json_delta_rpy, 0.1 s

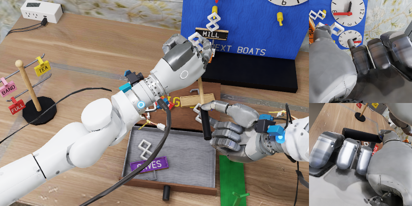R 505 -30 253, 29 96 4, 8 -7 99, 13, tips -39 -149 231, -39 -171 232, -15 -140 134, 6 -140 130, 26 -146 123. L 662 25 285, 98 11 -19, 20 -72 67, 42, tips -44 146 226, -45 200 227, -16 156 126, 5 157 121, 24 162 112. Camera 36 -18 883, 59 12 -80, 20 -98 0

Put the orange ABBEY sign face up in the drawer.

{"right": {"grip": 0.00}, "left": {"position": {"x": 0.4, "y": -0.2, "z": 0.1}, "grip": 0.43}}
